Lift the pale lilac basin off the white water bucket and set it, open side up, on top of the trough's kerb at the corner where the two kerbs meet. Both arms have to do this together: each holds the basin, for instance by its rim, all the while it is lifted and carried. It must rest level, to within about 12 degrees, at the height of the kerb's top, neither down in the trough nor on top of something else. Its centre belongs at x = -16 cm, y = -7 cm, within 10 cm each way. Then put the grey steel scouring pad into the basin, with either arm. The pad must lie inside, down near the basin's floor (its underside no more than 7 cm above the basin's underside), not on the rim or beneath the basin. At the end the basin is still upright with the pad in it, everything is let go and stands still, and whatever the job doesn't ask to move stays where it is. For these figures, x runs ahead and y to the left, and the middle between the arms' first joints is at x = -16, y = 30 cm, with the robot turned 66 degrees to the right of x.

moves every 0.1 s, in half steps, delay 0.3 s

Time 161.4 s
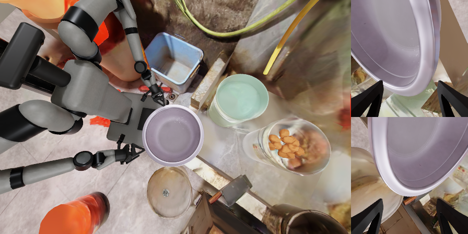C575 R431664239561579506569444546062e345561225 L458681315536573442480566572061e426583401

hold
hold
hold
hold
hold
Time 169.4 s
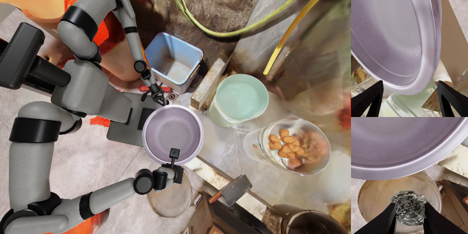C575 R476663223501600503599499484028e393579205 L458680315536573442480566572061e425583401

R488480517499498502490e494488504
R496496500
R497502497499502502504
R497502497
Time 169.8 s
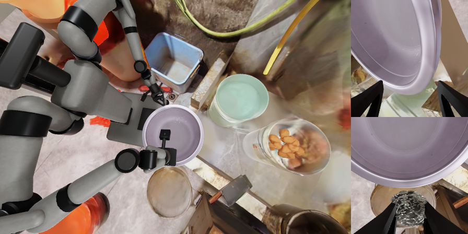C575 R471648238500600501600500493028e391571208 L458680315536573442480566572061e425583401

R498502499500500500490
hold
R501500498500500500504
hold
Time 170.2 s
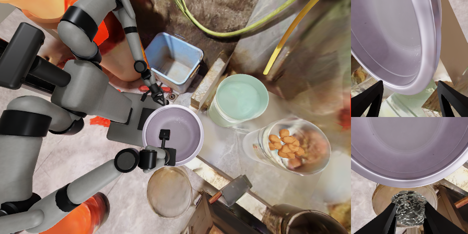C575 R470648238500600501600500493028e391571208 L458680315536573442480566572061e425583401

R500500500500500500490
R506516501e512508499
R522564501500502500504e539534496
R536632508499504502500e572574496
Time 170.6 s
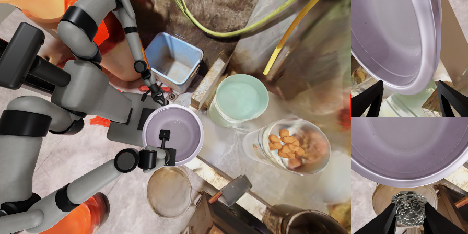C575 R470648238500600501600500493028e391571208 L458680315536573442480566572061e425583401

R531696528502502505490e596616502
R516734556502500505490e597648514
R496746580503498503504e586666533
R474734605503494503500e566668548
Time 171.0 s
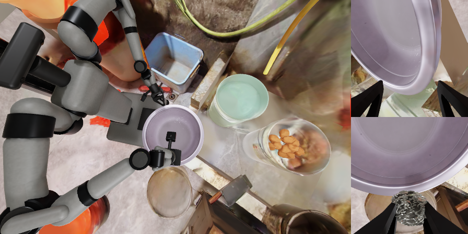C575 R476664237500600499599500490028e399580208 L458680315536573442480566572061e425583401

R462700612504494502500e542654557
R462650606505494498490e523622555
R473588573e511574538
R494532532501500498504e505530518
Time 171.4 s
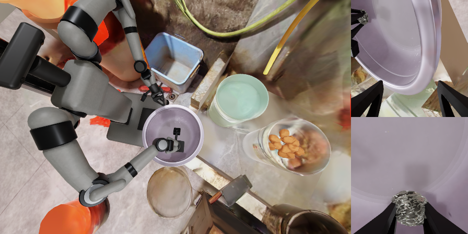C575 R475711250499600499600501490028e414609213 L458680315536573442480566572061e425583401

R511502505
R512498499
R507498499499500497490
R507498499
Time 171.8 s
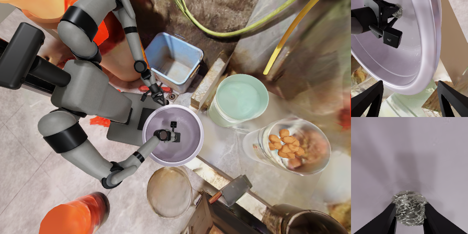C575 R469727263498600501600503492028e417624220 L458680315536573442480566572061e425583401

R506498501499500497504
R506498501
hold
R501500498500500500490
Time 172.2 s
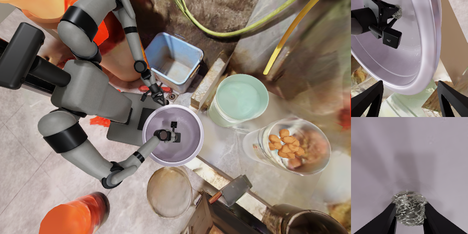C575 R469727262498600501600502492028e417624220 L458680315536573442480566572061e425583401

R500500500500500500532
R500500500500500500532
R500500500500500500522
hold
